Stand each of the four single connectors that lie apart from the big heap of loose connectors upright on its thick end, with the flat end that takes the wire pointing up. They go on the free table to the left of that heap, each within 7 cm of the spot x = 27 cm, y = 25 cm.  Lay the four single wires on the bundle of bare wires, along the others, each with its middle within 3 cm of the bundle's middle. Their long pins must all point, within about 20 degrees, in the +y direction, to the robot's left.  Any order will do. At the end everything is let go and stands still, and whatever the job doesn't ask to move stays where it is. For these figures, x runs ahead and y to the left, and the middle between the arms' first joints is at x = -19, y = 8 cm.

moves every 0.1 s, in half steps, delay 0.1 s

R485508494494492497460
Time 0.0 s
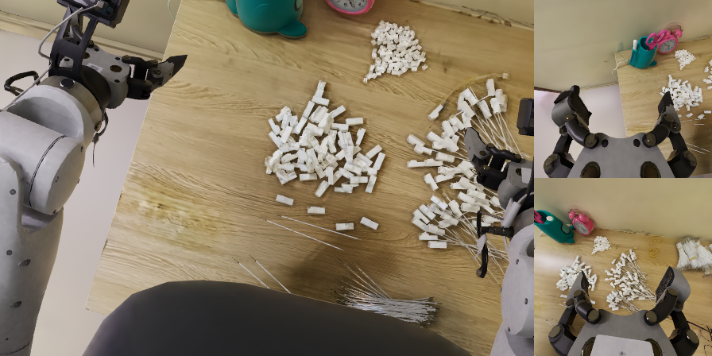C579 R577707304509557582599501488121e557704182 L461705334531559574592502460121e420699219

R471516488489482493460
R454524482485474490460
R444532477481472488460
R456526483487480490460
R456524483487480492460
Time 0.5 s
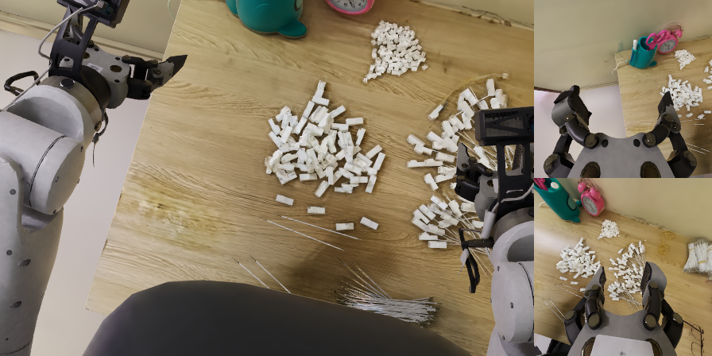C579 R568712300500565576600494506056e560703181 L461705334531559574592502460121e420699219

R446532477483474490461
R456524485487478492475
R456524485487480492489
R448532482485474488500e533494508
R458526485489478491500e535492506
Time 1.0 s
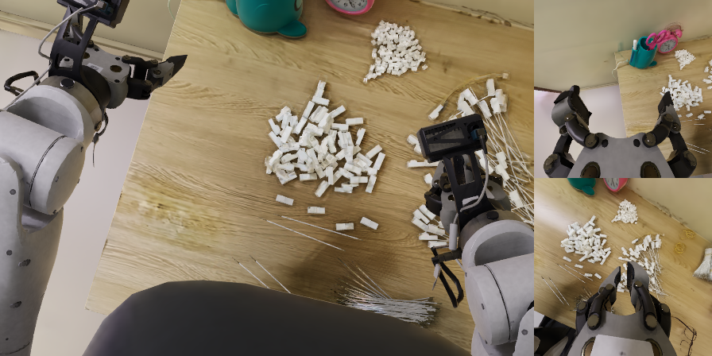C579 R554720295490576565595488529009e564703182 L461705334531559574592502460121e420699219

R460528483487478490500
R450534480483476490500
R458526485487480492500
R458526485487478492500e527494523
R450534482483474490500e532492532
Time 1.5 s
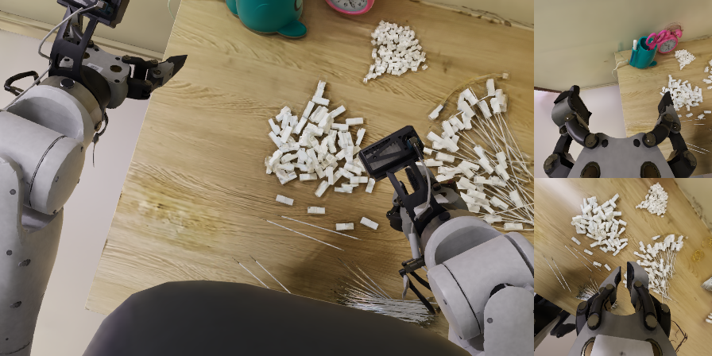C579 R543728290484584552587486548009e568702186 L461705334531559574592502460121e420699219

R463528485487480490500
R461526487489480491500
R450536480485474488500
R456528485487480492500e522492537
R457528487487480492500e527488544
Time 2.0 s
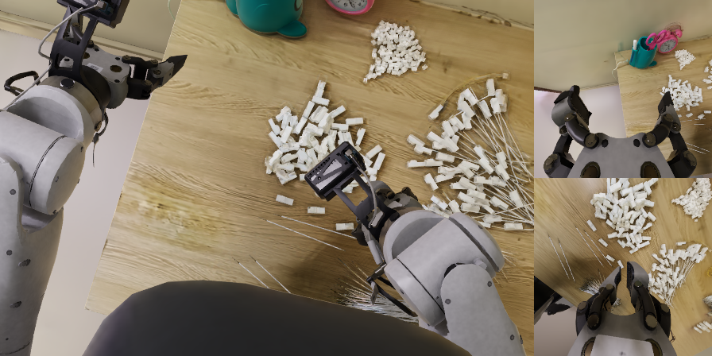C579 R531736285482591537575488565009e572701193 L461705334531559574592502460121e420699219

R460536485485474488500
R463532485487478490500
R461532487487478492500e529480556
R460538485485476488500
R473532491489480489500
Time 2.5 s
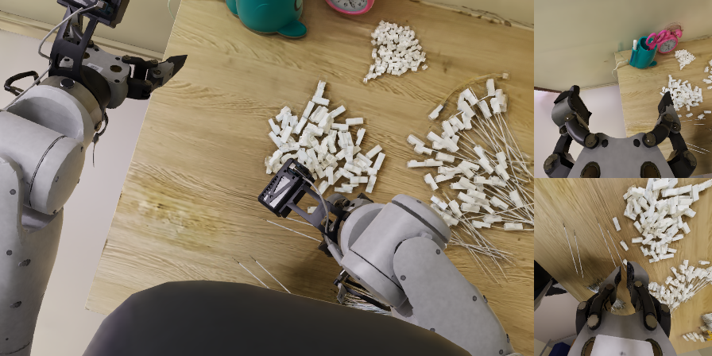C579 R521744281483596523561491579009e576698203 L461705334531559574592502460121e420699219

R477530493491482491500
R477530493489482493500e504484547
R477528493491484495500e506480547
R484522500495488493500
R486518496495492495500
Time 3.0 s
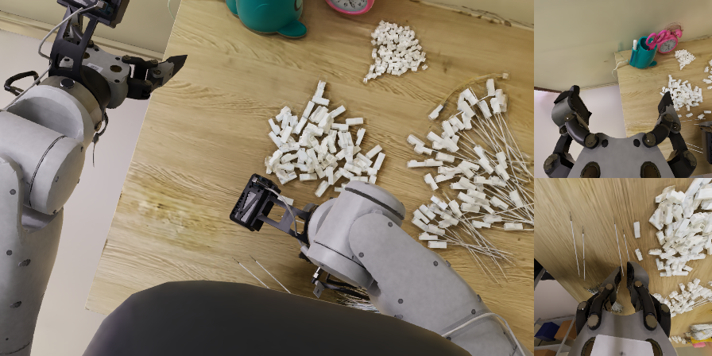C579 R516752279487598512547495588009e578694214 L461705334531559574592502460121e420699219

R488514497494492497500e506482533
R494514499494492497500e513474540
R505514505497492494500
R502514502497492494500
R494514499495492495500e504480531
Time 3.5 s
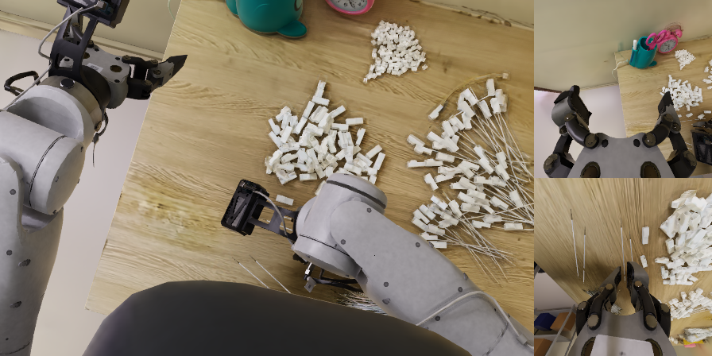C579 R514756278489599507541498591009e578691221 L461705334531559574592502460121e420699219

R494510499496492498500e510474535
R503502506
R506500503
hold
hold
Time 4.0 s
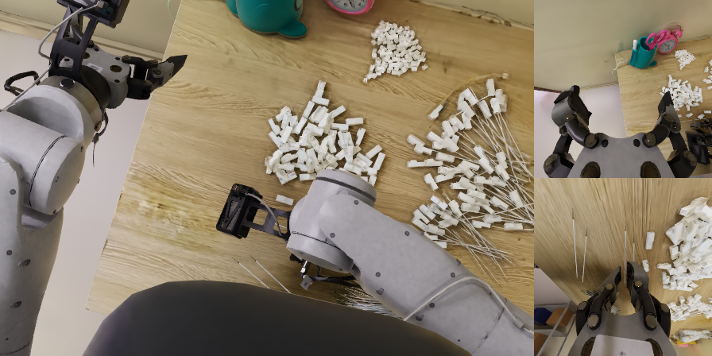C579 R513757278491599504537500593009e579688225 L461705334531559574592502460121e420699219

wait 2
R500512502
R500522504
R500524502
R496520498e506484519
R496514498e509480523
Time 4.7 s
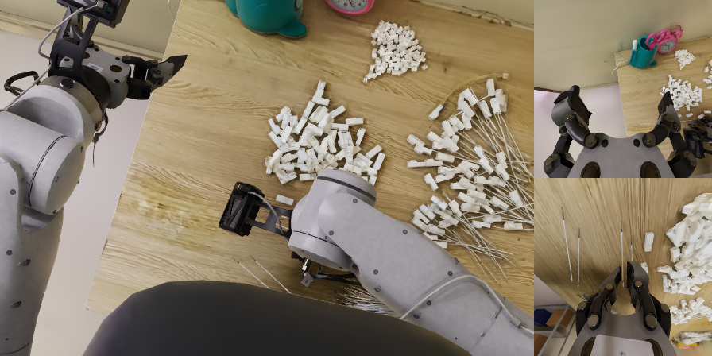C579 R513761278490599504538500593009e579688225 L461705334531559574592502460121e420699219

R507508505
R506506503
R502506500
R502506500498502500491e505488511
R502504498498502500491e505488511
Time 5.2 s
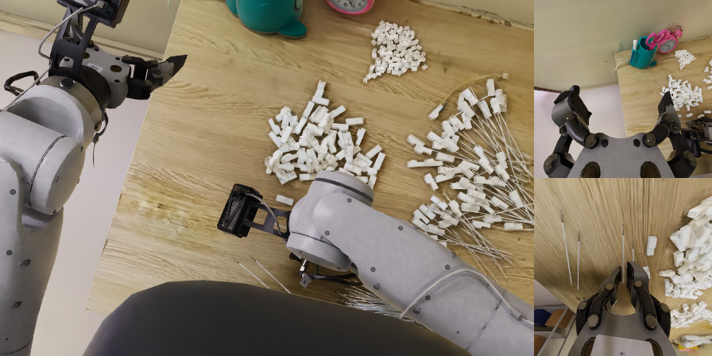C579 R512762279490599504538500593005e580686228 L461705334531559574592502460121e420699219

R504504497
R504504497
R502504496
R502504496
R502492496
R502480498
R498464500
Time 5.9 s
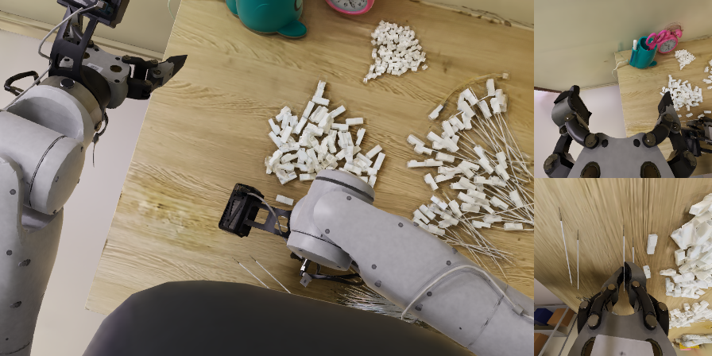C579 R513762278491600503538501593000e580684230 L461705334531559574592502460121e420699219

R495452507e517470522
R497466508e516472520
R501486510
R498496504
R496496503
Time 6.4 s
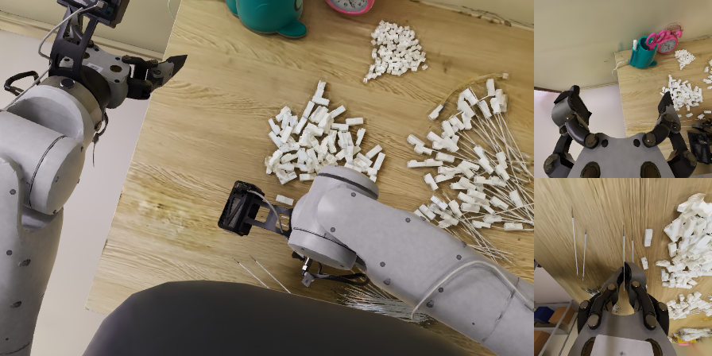C579 R513756278491600503538500593000e583680232 L461705334531559574592502460121e420699219

R496496503
R496496503
R496496502
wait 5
R516494488500496500500
R529488473500494500500
R549492460500492498500
R558494451500492498500e562466471
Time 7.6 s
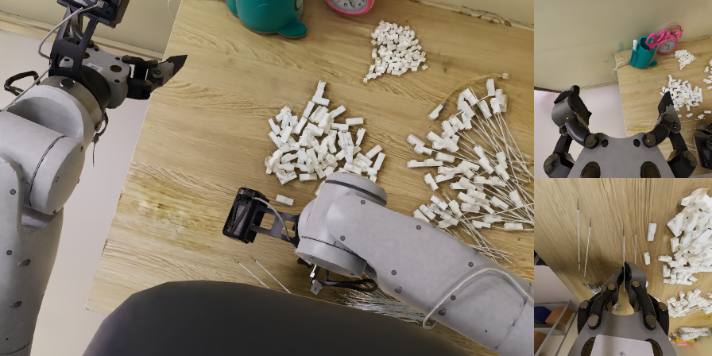C579 R516754275490599504535500594000e587679230 L461705334531559574592502460121e420699219

R558498451500494500500e562460471
R562498453500494498500
R562500451500494498500
R558500451500494498500
R556506452498494498500
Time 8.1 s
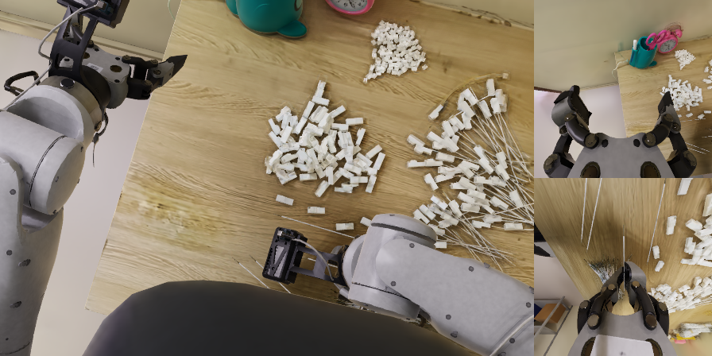C579 R529753263490599504529499596000e600672221 L461705334531559574592502460121e420699219

R547510457498494498500
R541512463498496498500
R534510468
R529508475498496500500e519480480
R518506484e513484492
